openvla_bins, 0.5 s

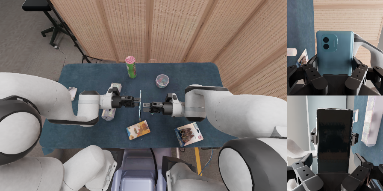R 3 70 658, -100 -4 2, 0 39 92, 85. L -26 40 672, 100 1 -2, -1 -40 -92, 71. Camera 854, -1 -39 -92

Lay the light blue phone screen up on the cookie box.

119 133 126 127 125 124 255 128 129 128 128 128 128 94
